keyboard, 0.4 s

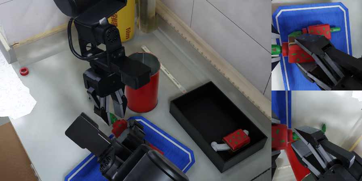R -22 722 494, -4 56 82, 65 -61 45, 42. L -53 715 542, 10 96 -27, -74 -11 -66, 31. Camera 829, 0 76 65, 100 0 0

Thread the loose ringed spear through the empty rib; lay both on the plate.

R> w1 x42 L> a1 r5 w1 z2
